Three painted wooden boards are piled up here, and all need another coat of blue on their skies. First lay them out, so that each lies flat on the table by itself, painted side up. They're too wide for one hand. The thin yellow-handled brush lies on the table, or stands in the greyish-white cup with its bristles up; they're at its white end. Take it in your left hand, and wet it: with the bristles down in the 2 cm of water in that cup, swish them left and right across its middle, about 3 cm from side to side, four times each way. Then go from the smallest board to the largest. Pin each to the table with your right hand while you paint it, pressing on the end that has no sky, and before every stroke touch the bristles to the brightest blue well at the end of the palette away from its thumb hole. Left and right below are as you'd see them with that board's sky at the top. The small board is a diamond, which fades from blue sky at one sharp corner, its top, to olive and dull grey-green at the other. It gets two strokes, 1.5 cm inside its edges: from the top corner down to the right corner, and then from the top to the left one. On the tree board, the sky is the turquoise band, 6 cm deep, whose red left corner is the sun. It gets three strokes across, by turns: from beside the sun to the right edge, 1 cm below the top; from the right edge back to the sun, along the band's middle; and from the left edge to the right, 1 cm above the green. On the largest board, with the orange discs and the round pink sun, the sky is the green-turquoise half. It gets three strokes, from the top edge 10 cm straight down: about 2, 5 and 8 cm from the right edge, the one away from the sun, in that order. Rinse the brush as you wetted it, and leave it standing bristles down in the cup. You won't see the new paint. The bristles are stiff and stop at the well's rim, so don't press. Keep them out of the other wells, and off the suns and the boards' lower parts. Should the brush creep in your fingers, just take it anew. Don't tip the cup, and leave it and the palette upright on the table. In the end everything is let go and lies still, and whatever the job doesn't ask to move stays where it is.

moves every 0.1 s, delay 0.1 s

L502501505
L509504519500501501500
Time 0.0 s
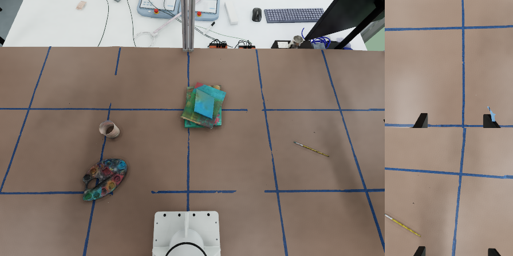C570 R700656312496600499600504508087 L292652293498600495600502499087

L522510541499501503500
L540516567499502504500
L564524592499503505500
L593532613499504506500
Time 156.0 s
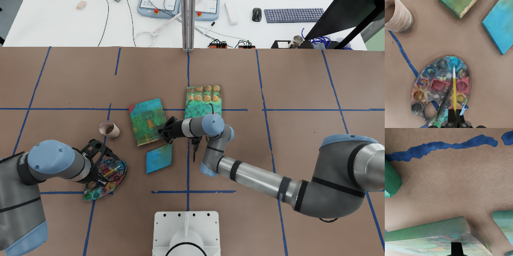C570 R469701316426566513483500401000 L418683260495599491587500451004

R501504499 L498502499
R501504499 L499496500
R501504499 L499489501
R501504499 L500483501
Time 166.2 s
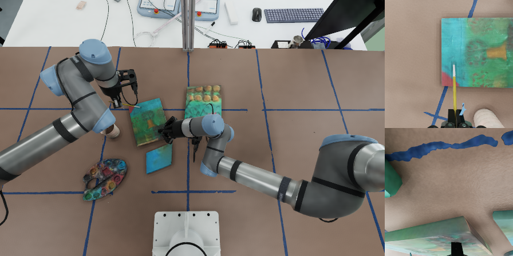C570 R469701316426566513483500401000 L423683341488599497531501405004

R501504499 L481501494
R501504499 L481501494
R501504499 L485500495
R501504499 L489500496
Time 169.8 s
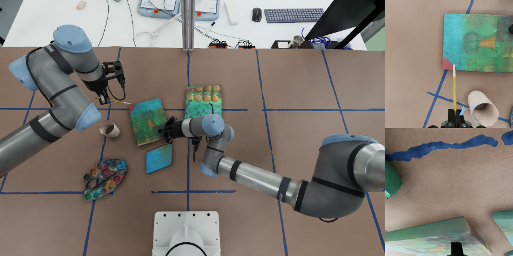C570 R469701316426566513483500401000 L418669338488599496536501407004

R501504499 L512509475502482498496
R501504499 L513510471502479498496
R501504499 L514511468502477498496
R501504499 L515512464502474498496
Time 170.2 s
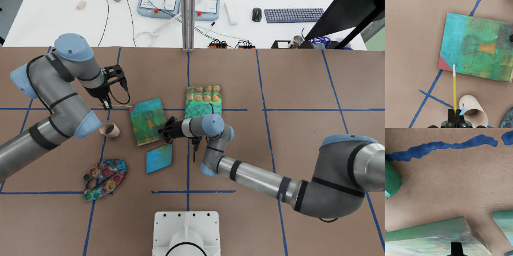C570 R469701316426566513483500401000 L421672331490599496552502415004

R501504499 L515512462502472497496
R501504499 L516511459501470497496
R501504499 L516511457501468497496
R501504499 L517510454501467497496
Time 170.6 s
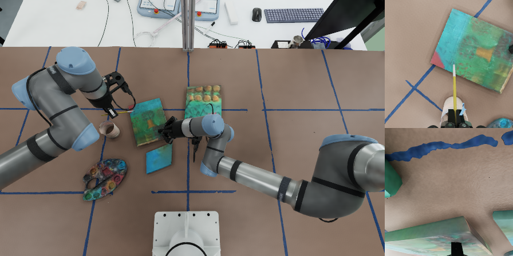C570 R469701316426566513483500401000 L424674323493600496568502427004

R501504499 L517509452500466497496
R501504499 L517508450500465497496
R501504499 L517507449499464497496
R501504499 L516505449499463497496
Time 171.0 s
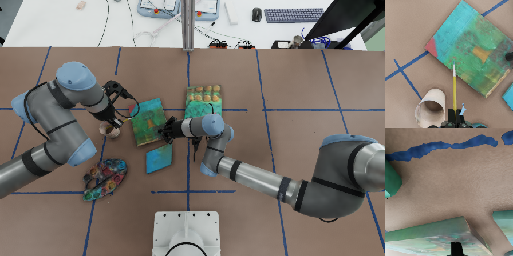C570 R469701316426566513483500401000 L427677312497600494586500449004

R501504499 L516504448498462498496
R501504499 L515502448498462498496
R501504499 L515501448497463498496
R501504499 L514500448497463498496
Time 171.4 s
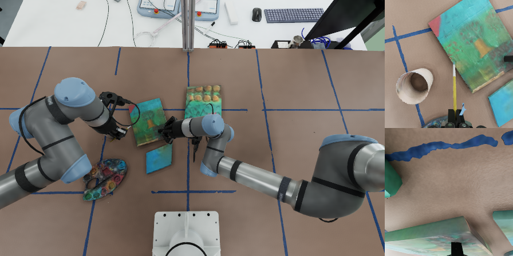C570 R469701316426566513483500401000 L432678298501600493598498482004

R501504499 L513498449496464498496
R501504499 L512497450496464498496
R501504499 L511496451495465498496
R501504499 L511495453495467499496
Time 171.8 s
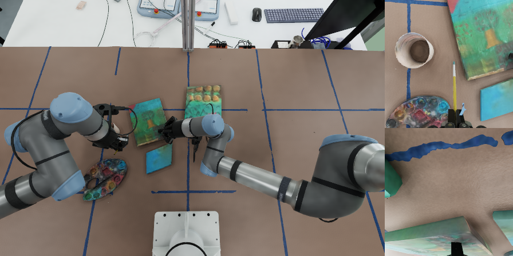C570 R469701316426566513483500401000 L434678286505599490599496513004

R501504499 L510494455495468499496
R501504499 L509493457495470499496
R501504499 L508492460495472499496
R501504499 L508492464495474500496
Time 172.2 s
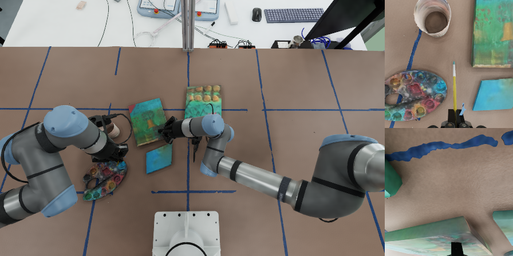C570 R469701316426566513483500401000 L437677276509599488592496539004

R501504499 L507492467495476500496
R501504499 L506493471495479500496
R501504499 L505493474496482500496
R501504499 L504494478497485500496
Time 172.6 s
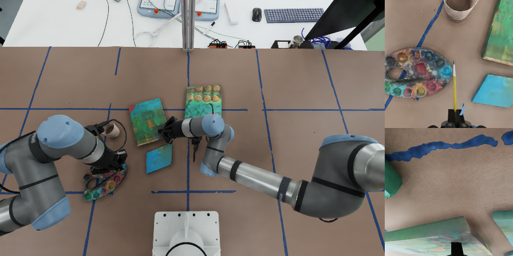C570 R469701316426566513483500401000 L438675268511598486583498556004

R501504499 L504495483497488500496
R501504499 L503496488498491500496
R501504499 L502497492499495500496
R501504499 L502498495499497500496
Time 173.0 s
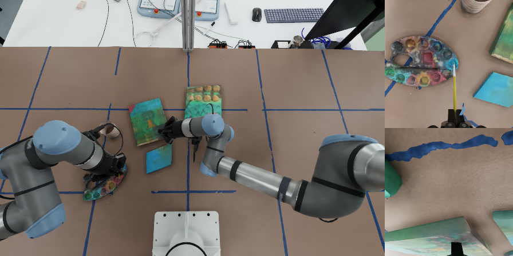C570 R469701316426566513483500401000 L439675265513598485577500564004

R501504499 L501498497
R501504499 L501498498
R501504499 L501499499
R501504499
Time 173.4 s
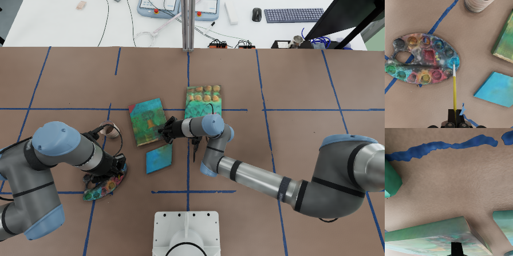C570 R469701316426566513483500401000 L439674264513598485576500565004

R501504499
R501504499
R501504499
R501504499
R501504499
R501504499
R501504499
R501504499
R501504499 L500506500
R501504499 L500512500
R501504499 L500518500
R501504499 L500519500
R501504499 L500520500
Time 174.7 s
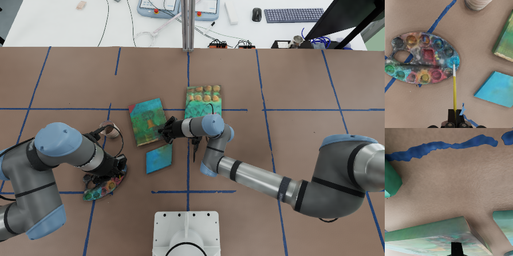C570 R469701316426566513483500401000 L439677264513598485576500565004

R501504499 L501521499
R501504499 L501517499
R501504499 L502513498
R501504499 L502510497
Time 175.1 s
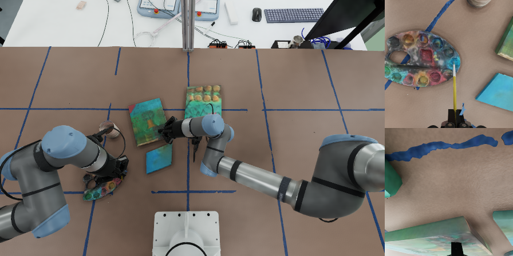C570 R469701316426566513483500401000 L439681263513598485576500565004

R501504499 L503508496
R501504499 L503506495
R501504499 L504506495
R501504499 L504506495
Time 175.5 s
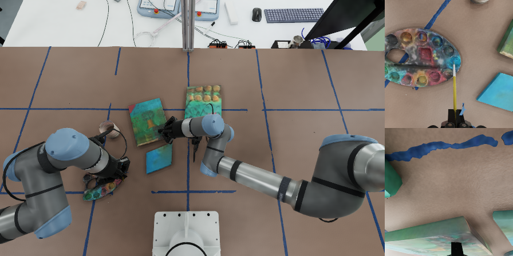C570 R469701316426566513483500401000 L440683262513598485576500565004

R501504499 L503504497
R501504499 L502503498
R501504499 L501502499
R501504499
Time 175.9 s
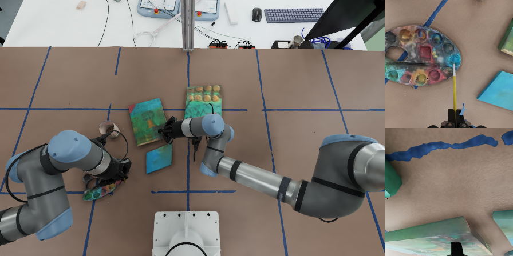C570 R469701316426566513483500401000 L441684262513598485576500565004

R501504499 L499496501
R501504499 L497490502
R501504499 L496484504
R501504499 L495479505
R501504499 L494477506
R501504499 L494476506
R501504499 L495476506
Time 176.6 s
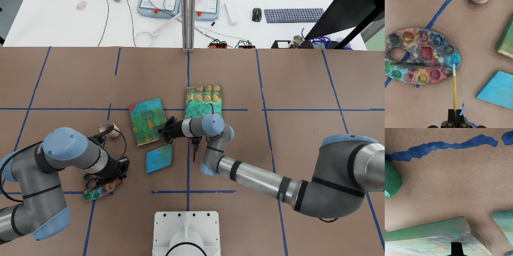C570 R469701316426566513483500401000 L440679263513598485576500565004

R501504499 L496482504
R501504499 L497487503
R501504499 L498492502
R501504499 L498495501
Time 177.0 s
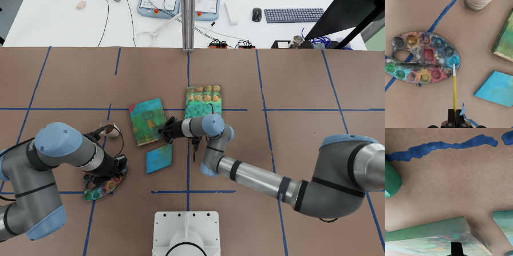C570 R469701316426566513483500401000 L439675264513598485576500565004

R501504499 L499497501
R501504499 L499498501
R501504499
R501504499
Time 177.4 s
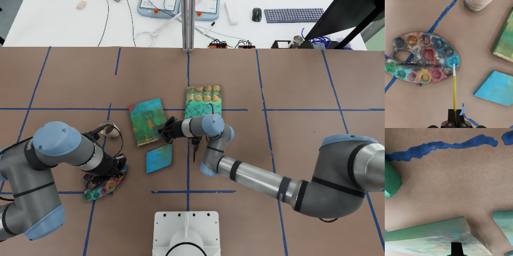C570 R469701316426566513483500401000 L439674264513598485576500565004

R501504499
R501504499
R501504499
R501504499
R501504499
R501504499 L501501502500499500496
R501504499 L502504510501495500496
R501504499 L505507522501488501496
R501504499 L508511537501480501496
R501504499 L511514553501472502496
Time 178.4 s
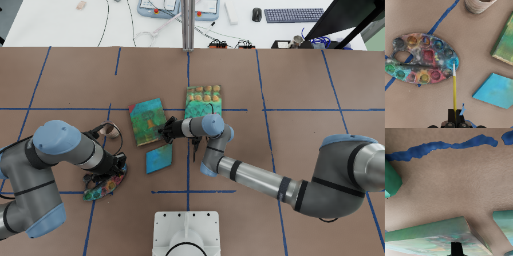C570 R469701316426566513483500401000 L440675267513598486572500569004

R501504499 L514515568502465502495
R501504499 L515515582502459502495
R501504499 L515513593502453501496
R501504499 L514510603501449500496
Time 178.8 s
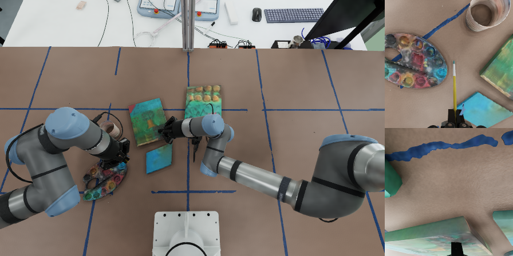C570 R469701316426566513483500401000 L442678281515598491553500585004

R501504499 L513506610501447499496
R501504499 L511501614501446499496
R501504499 L508495614501446498496
R501504499 L505490612501448497496
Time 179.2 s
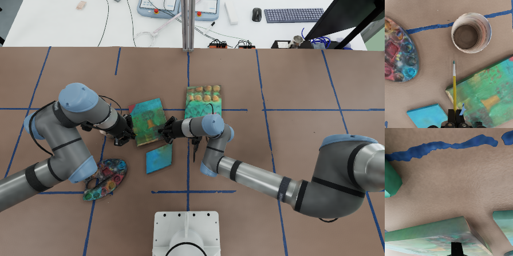C570 R469701316426566513483500401000 L445680306517599499512499599004

R501504499 L503486606501451496496
R501504499 L501484597501456496496
R501504499 L499483585500461496495
R501504499 L499485569500469496496
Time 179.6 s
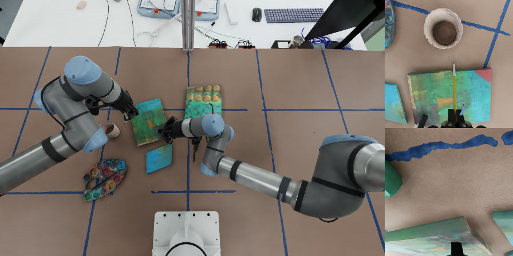C570 R469701316426566513483500401000 L446677334518598508467499594004

R501504499 L499487551500477497496
R501504499 L499491533500485498496
R501504499 L500495519500491499495
R501504499 L500497510500496499496
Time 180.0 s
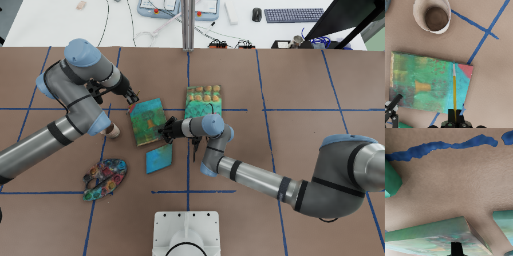C570 R469701316426566513483500401000 L445675346519598511450500587004

R501504499 L500498505
R501504499 L501499503
R501504499 L501499502
R501504499
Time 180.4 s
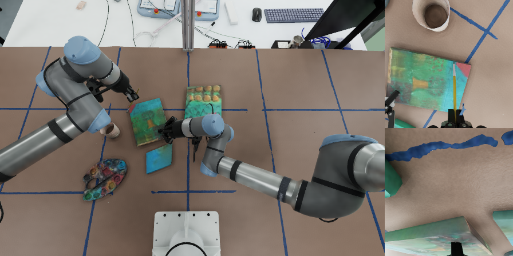C570 R469701316426566513483500401000 L445674347519598511449500586004

R501504499
R501504499
R501504499
R501504499
R501504499
R501504499
R501504499
R501504499 L501506500
R501504499 L502512501
R501504499 L503514501
R501504499 L505517501
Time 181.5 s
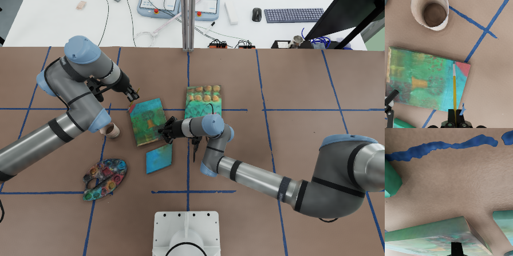C570 R469701316426566513483500401000 L445675347519597511449500586004

R501504499 L506518501
R501504499 L507516502
R501504499 L508514502
R501504499 L508511502
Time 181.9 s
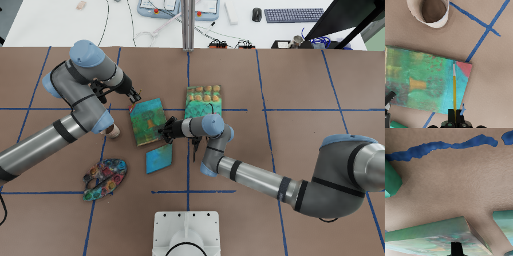C570 R469701316426566513483500401000 L446679348519597511449500586005

R501504499 L508509502
R501504499 L507508502
R501504499 L507507502
R501504499 L510505503
